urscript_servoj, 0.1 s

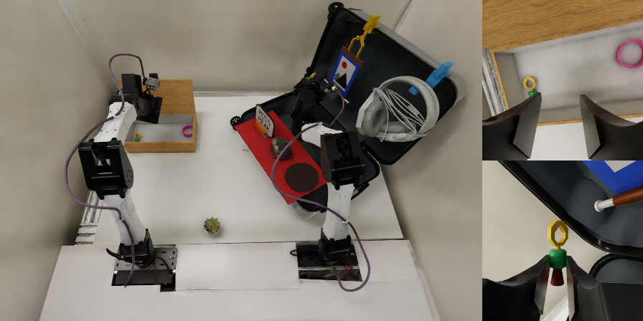R joints 9 122 79 47 35 48, 614 -279 228, 90 -43 8, -22 -59 -78, 19. L joints 4 115 99 -36 3 14, 506 336 145, 63 -1 -78, -16 -98 -12, 47. Camera -180 5 950, 52 -2 -86, -2 -100 2
servoj([0.1592, 2.1276, 1.3859, 0.8281, 0.6085, 0.8405]) # right
rq_move(198) # right
servoj([0.0641, 2.0005, 1.7249, -0.6242, 0.0473, 0.2521]) # left
rq_move(115) # left

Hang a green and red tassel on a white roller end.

rq_move(255) # right
servoj([0.0942, 2.0767, 1.8410, -0.8158, -0.1150, 0.1672]) # left
rq_move(113) # left
